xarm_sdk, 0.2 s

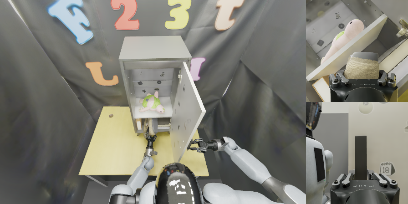R 278 -157 498, -7 98 17, 100 7 0, 30. L 560 73 233, 96 -11 24, 7 -77 -64, 77. Camera -40 72 1266, 67 -1 -74, -1 -100 0
right.set_servo_cartesian([278.0, -157.3, 497.8, 0.4, -80.2, -86.2])
right.set_gripper_position(251)
left.set_servo_cartesian([559.7, 73.1, 233.0, -69.5, -47.2, -112.1])
left.set_gripper_position(645)

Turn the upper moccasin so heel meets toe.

right.set_servo_cartesian([282.5, -158.8, 497.8, -0.1, -80.2, -86.5])
right.set_gripper_position(0)
left.set_servo_cartesian([559.4, 72.9, 232.8, -69.4, -47.2, -112.1])
left.set_gripper_position(301)
